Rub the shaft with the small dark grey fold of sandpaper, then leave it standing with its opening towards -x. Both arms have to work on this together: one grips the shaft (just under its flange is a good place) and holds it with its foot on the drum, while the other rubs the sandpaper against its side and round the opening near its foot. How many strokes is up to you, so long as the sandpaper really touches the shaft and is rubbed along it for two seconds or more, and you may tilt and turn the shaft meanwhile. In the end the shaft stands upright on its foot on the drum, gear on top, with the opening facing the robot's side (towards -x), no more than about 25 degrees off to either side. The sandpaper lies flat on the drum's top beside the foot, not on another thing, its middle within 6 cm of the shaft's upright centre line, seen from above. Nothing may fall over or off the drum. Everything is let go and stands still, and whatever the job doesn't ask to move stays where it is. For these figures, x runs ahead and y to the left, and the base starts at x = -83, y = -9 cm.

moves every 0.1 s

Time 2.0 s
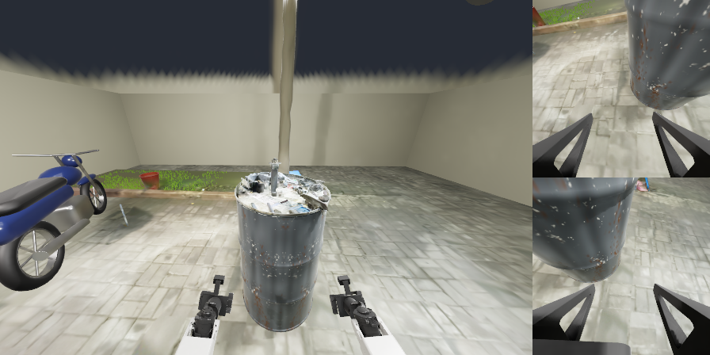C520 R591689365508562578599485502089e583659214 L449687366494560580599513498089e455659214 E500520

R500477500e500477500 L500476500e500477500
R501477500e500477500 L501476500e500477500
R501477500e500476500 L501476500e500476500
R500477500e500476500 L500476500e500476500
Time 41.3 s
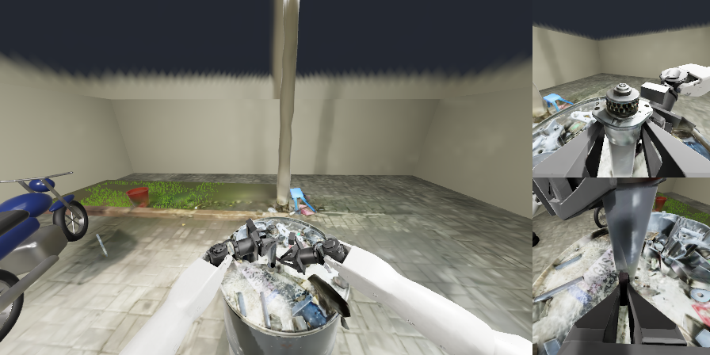C520 R515637367418551528533501595011e633619271 L510609373590498542543501409047e416642255 E500520

R500500500 L498503502
R500500500 L498503502
L498502502
L499502501
R498504501 L499502501
R497507501 L498502502
R497512501 L498502502
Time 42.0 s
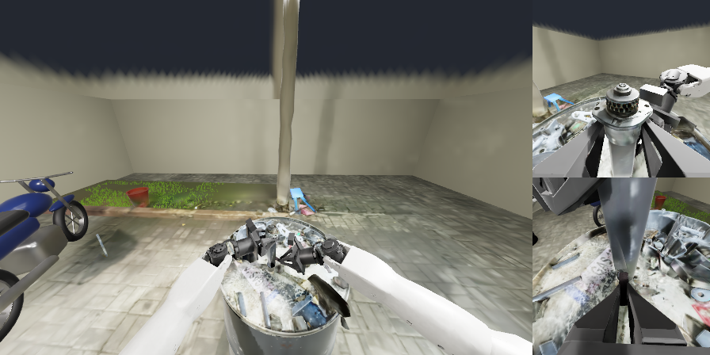C520 R515638368419551528533500594011e632620272 L509609373590498543543501410047e416642255 E500520

R497515500 L499502501
R497518499 L499502501
R497520498 L499502501
R498515499
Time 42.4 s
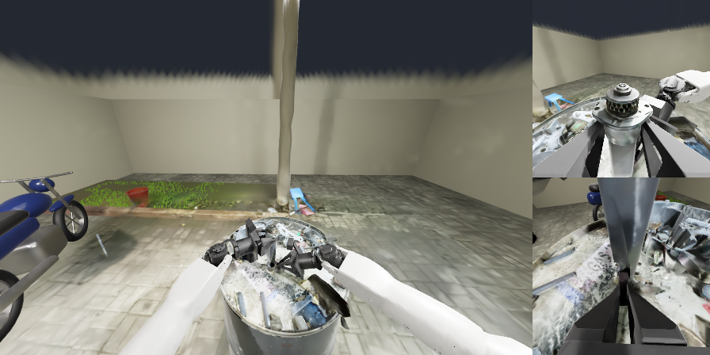C520 R515645368419551528533500594011e631621271 L509609373590498543543501410047e416642255 E500520

R498510500
R499501500
R499495500
R500488500
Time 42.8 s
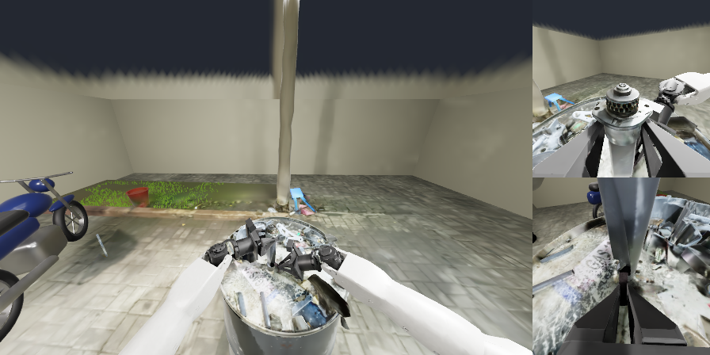C520 R514646368419551528533501594011e631622271 L509609373590498543543501410047e416642255 E500520

R500484500
R499479500
R500476502
R500480502
